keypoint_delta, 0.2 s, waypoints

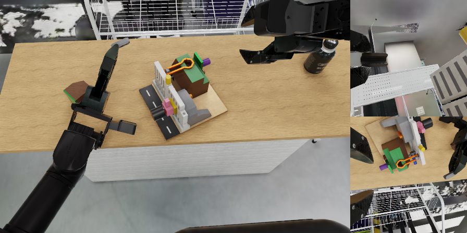R 148 431 409, -42 72 54, 3 -59 81, 50. L -160 549 479, 35 -47 81, -16 82 54, 23. Camera 827, 0 89 45, 100 0 0

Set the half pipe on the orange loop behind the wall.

R500500499500503497500497505 L516474526583503447583550465
